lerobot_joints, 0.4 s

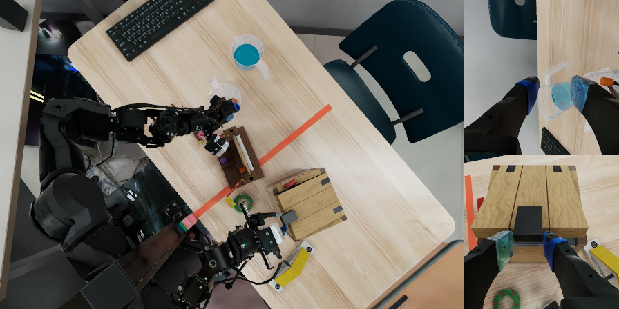R joints -22 3 -20 121 -11 -34 -40, 279 -139 207, 83 -22 -51, -26 -97 0, 26. L joints -22 -55 53 102 18 -11 23, 361 150 186, 79 -26 -55, -57 1 -82, 30. Camera 251 21 1074, 4 5 -100, 78 -62 0
{"right_j1.pos": -21.6, "right_j2.pos": 2.6, "right_j3.pos": -19.7, "right_j4.pos": 120.9, "right_j5.pos": -10.5, "right_j6.pos": -33.9, "right_j7.pos": -40.3, "right_grip.pos": 28, "left_j1.pos": -22.1, "left_j2.pos": -55.2, "left_j3.pos": 52.6, "left_j4.pos": 101.5, "left_j5.pos": 18.2, "left_j6.pos": -11.4, "left_j7.pos": 23.1, "left_grip.pos": 33}

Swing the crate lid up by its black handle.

{"right_j1.pos": -4.8, "right_j2.pos": 1.3, "right_j3.pos": -16.1, "right_j4.pos": 126.9, "right_j5.pos": -17.4, "right_j6.pos": -27.2, "right_j7.pos": -66.9, "right_grip.pos": 21, "left_j1.pos": -10.5, "left_j2.pos": -52.2, "left_j3.pos": 59.7, "left_j4.pos": 108.1, "left_j5.pos": 37.4, "left_j6.pos": 4.1, "left_j7.pos": 34.0, "left_grip.pos": 32}
